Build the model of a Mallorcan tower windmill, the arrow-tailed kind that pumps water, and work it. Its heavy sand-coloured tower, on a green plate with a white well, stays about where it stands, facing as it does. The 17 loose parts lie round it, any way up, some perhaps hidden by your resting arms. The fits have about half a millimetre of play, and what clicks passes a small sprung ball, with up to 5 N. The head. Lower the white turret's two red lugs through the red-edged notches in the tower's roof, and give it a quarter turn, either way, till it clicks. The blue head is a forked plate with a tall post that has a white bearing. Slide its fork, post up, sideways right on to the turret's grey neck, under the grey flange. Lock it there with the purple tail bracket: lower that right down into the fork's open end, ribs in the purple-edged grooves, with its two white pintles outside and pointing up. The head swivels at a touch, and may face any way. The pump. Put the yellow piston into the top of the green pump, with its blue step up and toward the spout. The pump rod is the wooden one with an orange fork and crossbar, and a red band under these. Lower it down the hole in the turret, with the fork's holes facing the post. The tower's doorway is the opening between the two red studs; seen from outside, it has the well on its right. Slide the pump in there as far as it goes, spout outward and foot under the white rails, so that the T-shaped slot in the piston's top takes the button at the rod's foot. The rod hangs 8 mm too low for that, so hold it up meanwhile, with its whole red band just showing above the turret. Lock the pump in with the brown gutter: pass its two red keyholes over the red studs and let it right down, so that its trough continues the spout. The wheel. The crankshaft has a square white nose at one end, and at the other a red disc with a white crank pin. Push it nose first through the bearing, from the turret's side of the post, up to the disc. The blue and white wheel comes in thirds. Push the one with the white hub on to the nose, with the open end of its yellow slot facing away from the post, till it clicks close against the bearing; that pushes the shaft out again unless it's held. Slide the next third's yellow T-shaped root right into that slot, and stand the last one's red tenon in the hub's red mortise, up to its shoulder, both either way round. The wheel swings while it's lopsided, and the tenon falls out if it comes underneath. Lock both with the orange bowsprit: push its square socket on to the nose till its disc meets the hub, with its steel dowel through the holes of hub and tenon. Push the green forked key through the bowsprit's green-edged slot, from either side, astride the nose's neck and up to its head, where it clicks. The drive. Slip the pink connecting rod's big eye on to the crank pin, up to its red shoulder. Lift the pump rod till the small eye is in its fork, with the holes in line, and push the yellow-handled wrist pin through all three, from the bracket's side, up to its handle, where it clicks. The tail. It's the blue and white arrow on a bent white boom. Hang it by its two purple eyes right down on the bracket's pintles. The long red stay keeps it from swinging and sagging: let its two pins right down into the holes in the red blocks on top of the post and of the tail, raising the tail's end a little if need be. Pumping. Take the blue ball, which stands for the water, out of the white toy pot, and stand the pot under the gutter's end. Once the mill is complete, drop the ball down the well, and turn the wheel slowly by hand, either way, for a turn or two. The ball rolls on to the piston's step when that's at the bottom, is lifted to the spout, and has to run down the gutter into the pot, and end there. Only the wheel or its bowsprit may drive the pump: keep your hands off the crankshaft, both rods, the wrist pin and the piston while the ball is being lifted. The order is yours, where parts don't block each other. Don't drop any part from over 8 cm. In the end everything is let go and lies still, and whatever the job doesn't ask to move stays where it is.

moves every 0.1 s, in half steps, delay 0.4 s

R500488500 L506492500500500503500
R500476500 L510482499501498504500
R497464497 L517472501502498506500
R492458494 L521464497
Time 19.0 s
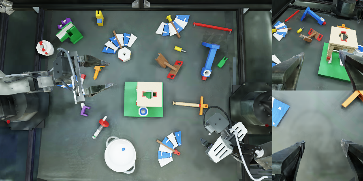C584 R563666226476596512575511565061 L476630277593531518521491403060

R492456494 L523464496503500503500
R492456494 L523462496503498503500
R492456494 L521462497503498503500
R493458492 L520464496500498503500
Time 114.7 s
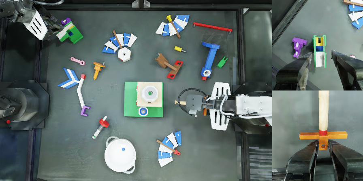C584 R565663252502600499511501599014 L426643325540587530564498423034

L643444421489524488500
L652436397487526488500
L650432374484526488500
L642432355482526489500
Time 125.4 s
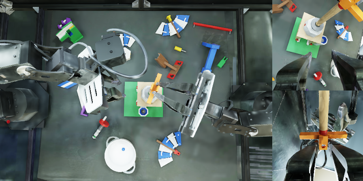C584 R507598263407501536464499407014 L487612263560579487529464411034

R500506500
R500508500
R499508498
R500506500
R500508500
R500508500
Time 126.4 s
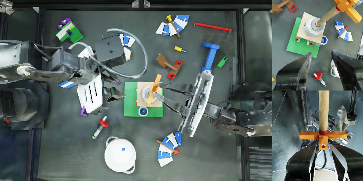C584 R507600262407500536464499407014 L487612263560579487529464411034

hold
R501504502
R500506500
R500508500
R500508500
R500508500
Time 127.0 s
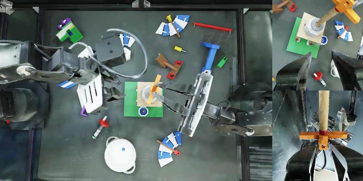C584 R507600262407500536464499407014 L487612263560579487529464411034

R500508500
R501508502
R500510500
R500504500
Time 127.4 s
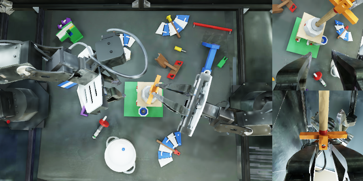C584 R507601262407501536464499407014 L487612263560579487529464411034

hold
hold
hold
hold
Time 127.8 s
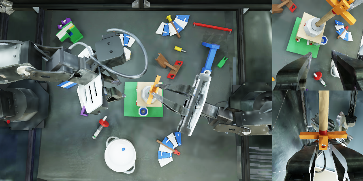C584 R507603262407500536464499407014 L487612263560579487529464411034

hold
R500508500
R500518500
R501526502
R500526500
R500526500
R500526500
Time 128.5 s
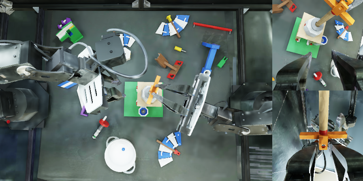C584 R507604262407500536464499407014 L487612263560579487529464411034

R501526502
R500526500
R501526502
R501526502
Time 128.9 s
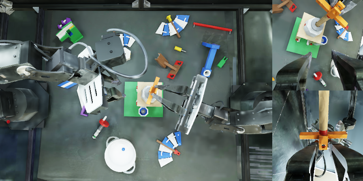C584 R507609262407500536464499407014 L487612263560579487529464411034

R501526502
R501524502
R501518502
R501516502
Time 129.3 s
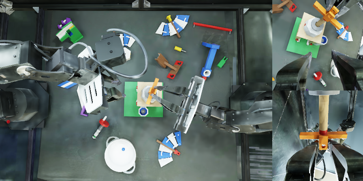C584 R507613262407500536464499407014 L487612263560579487529464411034

R501518502
R501518502
R501512502
R501510502
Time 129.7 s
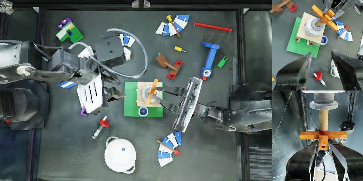C584 R507616262407500536464499407014 L487612263560579487529464411034

R501512502
R501514502
R503514503
R501510502
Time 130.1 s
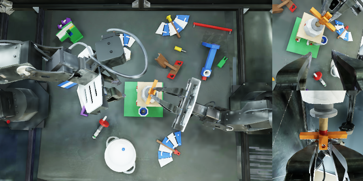C584 R507619262406500535465499406014 L487612263560579487529464411034

R503508503
R501508502
R503508503
R501510502
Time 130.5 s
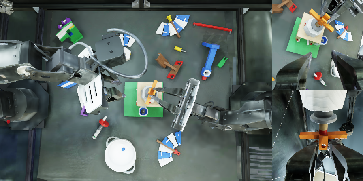C584 R507621262406500535465499406014 L487612263560579487529464411034

R501510502
R501510502
R503506500
R503506503
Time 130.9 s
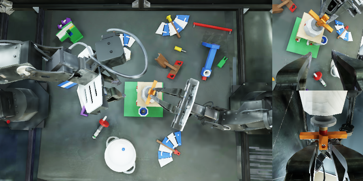C584 R507622262406500535465499406014 L487612263560579487529464411034

R503508500
R503510500
R503510503
R503508500
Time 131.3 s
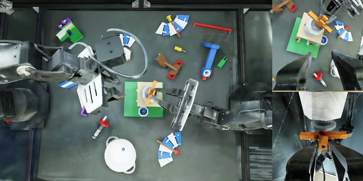C584 R507623262406500535465499406014 L487612263560579487529464411034

R503504503
hold
hold
hold
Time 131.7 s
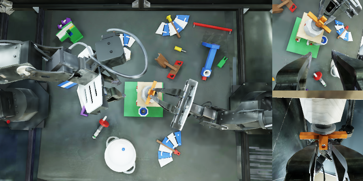C584 R507625262406500535465499406014 L487612263560579487529464411034

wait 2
L478510517503496503500
L455522534505494503500
L437530547507492505500
L452520539505492503500
L452524539507492505500
L445530540507494505500
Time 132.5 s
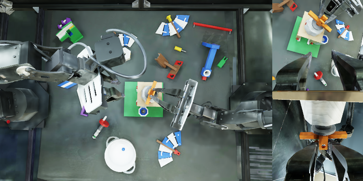C584 R507625262406500535465499406014 L484613264559580489530465411034

L434536549508492506500
L452526539505492503500
L453526538505492503500
L445532540507492505500
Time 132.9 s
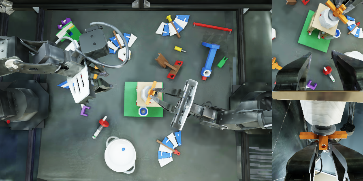C584 R507625262406500535465499406014 L477617270558581494534469411034

L436534548508492506500
L452528536505494506500
L452530536505492506509
L446534539507492505509
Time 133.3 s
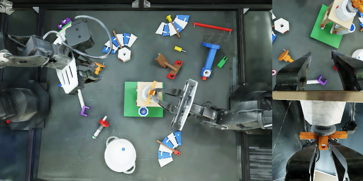C584 R507625262406500535465499406014 L466622278556583500539474412034

L436538548508490506505
L452530536505492506500
L454528535504492505505
L445534537505494506505
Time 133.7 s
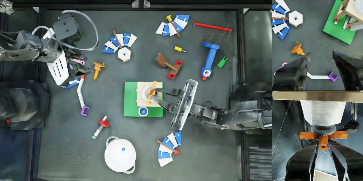C584 R507625262406500535465499406014 L459626284554584506543478412040

L434536546507490505500
L452530534504492505500
L452530534504492505500
L446536536504492505500
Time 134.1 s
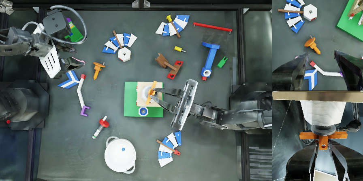C584 R507625262406500535465499406014 L450630291551585512547483413045

L436540545505490506500
L454530532501492504500
L453532531501492504500
L446536536504492505500
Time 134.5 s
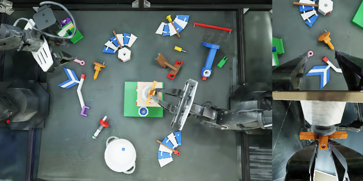C584 R507625262406500535465499406014 L440635299548586519551489415046

L439540543504488505500
L453532531501490504500
L462528523500492506500
L466528519500494506500
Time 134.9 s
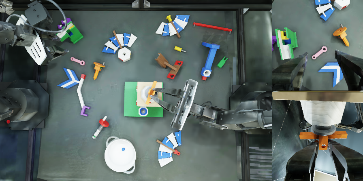C584 R507625262406500535465499406014 L432639304546586523555493417046

L466528519
L469526516500496503500
L476522513
L481522509498496501500
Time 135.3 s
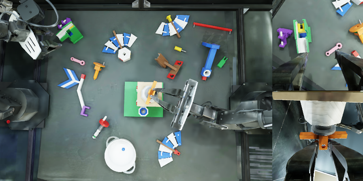C584 R507625262406500535465499406014 L423643311542586529559498419046

L482520507
L484518506
L484518506496496501500
L484518506497494503500
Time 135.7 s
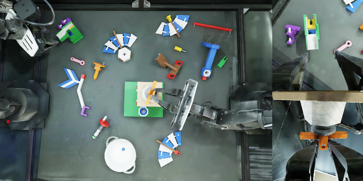C584 R507625262406500535465499406014 L420645314541586531560501420046

L489516502
L492514497
L493512495
L493512495
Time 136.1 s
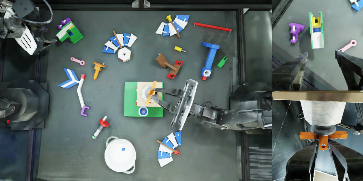C584 R507625262406500535465499406014 L417646316540586533561501421046

L495512497
L495512497
L497508497
L499504498
L499504498
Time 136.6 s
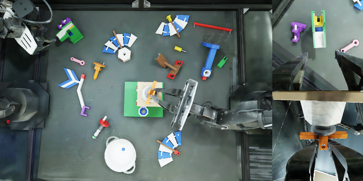C584 R507625262406500535465499406014 L417647316539586533562502421046

hold
hold
hold
hold
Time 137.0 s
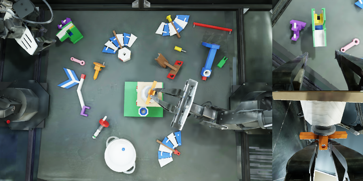C584 R507625262406500535465499406014 L416648316539586532562501422046

L508518506
L513530512
L517534514
L514522507
L514518504
L514516504
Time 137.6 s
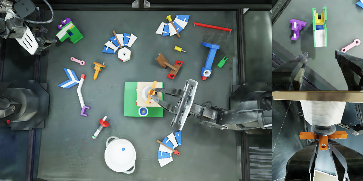C584 R507625262406500535465499406014 L416651317538587532564501423046

L514518504
L513516502
L511516504
L511510504
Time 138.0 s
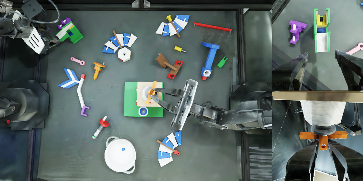C584 R507625262406500535465499406014 L418655319538587532564500423046

L511510501
L511510501
L508506501
L504502499
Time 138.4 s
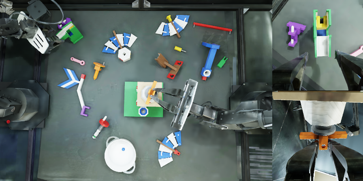C584 R507625262406500535465499406014 L419658320538587532564500423046

L505500496
L505500496
L503500497500504500460
L503500497500504500460
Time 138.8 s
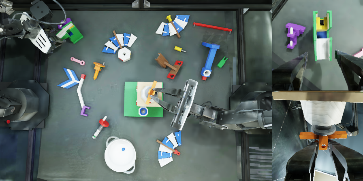C584 R507625262406500535465499406014 L420659321538587532564500423046

L504498499500502500468
L503500497500502500472
L502498499500502500472
L502498499500502500472
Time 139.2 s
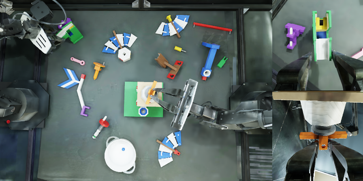C584 R507625262406500535465499406014 L420659320539587532563500422031

hold
hold
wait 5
L500484503
L501472502
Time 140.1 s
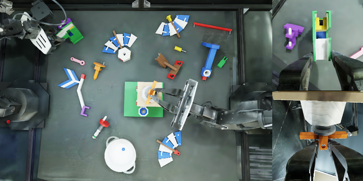C584 R507625262406500535465499406014 L420659320539587531562500422028

L502448506
L501430510
L521438490504506499490
L540454470504512499490
L554466456503518500490
L559468452504520499490
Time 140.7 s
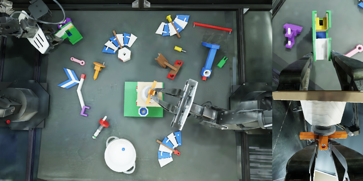C584 R507625262406500535465499406014 L421654319539587529562499421028

L557468453504520499490
L554470453504518499490
L557470453504518499490
L559470452504520499490
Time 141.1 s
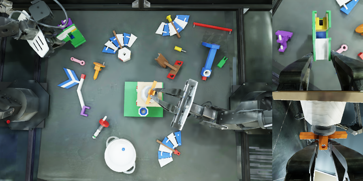C584 R507625262406500535465499406014 L429647311541588525553499415028

L554472456503518497490
L556476454505518496490
L557482453503518497490
L554482458505516496490
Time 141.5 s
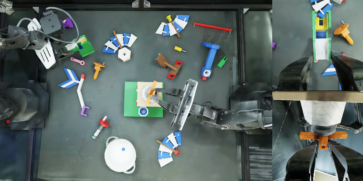C584 R507625262406500535465499406014 L438644302544588521544500410028

L555492457503516497490
L558500454503516497490
L555500460503516497490
L557502459502516496490
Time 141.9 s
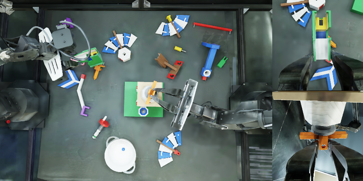C584 R507625262406500535465499406014 L448642290546588514530500405028

L558506457502516496490
L561508452503518495490
L564510449503518495490
L563510451502516496490
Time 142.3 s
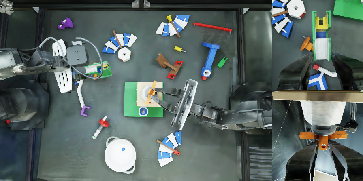C584 R507625262406500535465499406014 L456643282547588510521500402028

L558506457502514496490
L540500476502508496490
L532498482502506496490
L534498484502506496490
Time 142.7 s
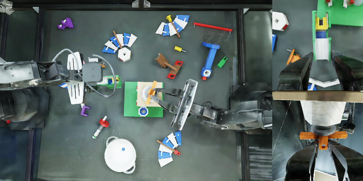C584 R507625262406500535465499406014 L465646272548588504509500400028

L534500481503506495490
L530500482502506493490
L525498489500504494490
L520498499
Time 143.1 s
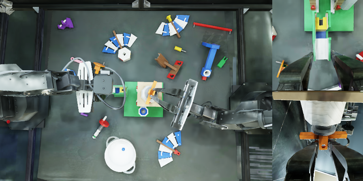C584 R507625262406500535465499406014 L471649265548588500502500400028

L517502504
L515504505
L515506505
L511508504
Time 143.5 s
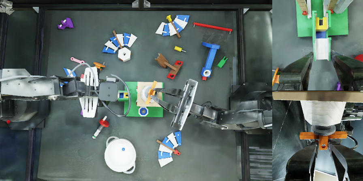C584 R507625262406500535465499406014 L474650262548588499498500400028

L508504503
L504502505
L502500506
L502498506
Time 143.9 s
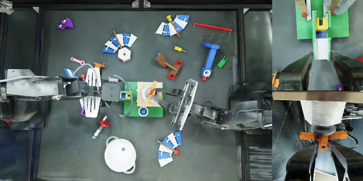C584 R507625262406500535465499406014 L475652262549587499498500400028

L501500504
L504498505
L501498504
hold
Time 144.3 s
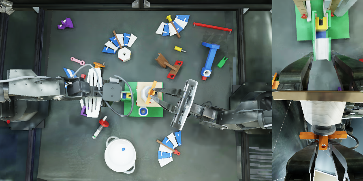C584 R507625262406500535465499406014 L476652262549587499498500400028

hold
L500504503
L503510503502496499490
L504512505
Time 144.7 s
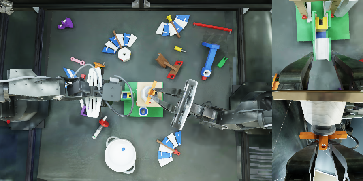C584 R507625262406500535465499406014 L476652262550587499498500400028

L503514503500496500490
L503510500
L500506500
hold
hold
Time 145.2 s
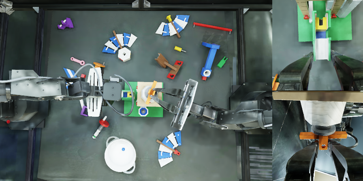C584 R507625262406500535465499406014 L477654263551586501500501400028

hold
L503500497
L506500498
L506500498
L504502499
L504500499
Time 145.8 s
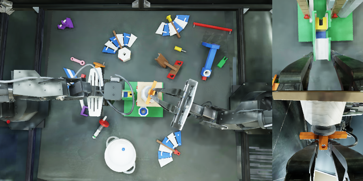C584 R507625262406500535465499406014 L477655263551586501501500400028

L504500499
L504500499
L503500497
hold
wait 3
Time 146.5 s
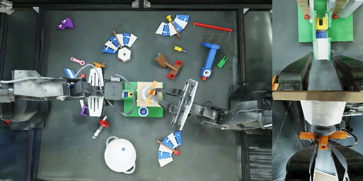C584 R507625262406500535465499406014 L477655263551586501501500400028

hold
L504500499
L509500498
L510500499
L510502499
L506500500
hold
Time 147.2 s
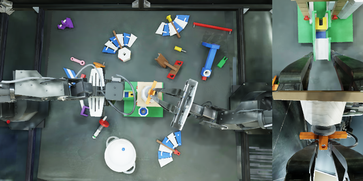C584 R507625262406500535465499406014 L478655263551586501501500400028

hold
hold
L508502501
L516500500
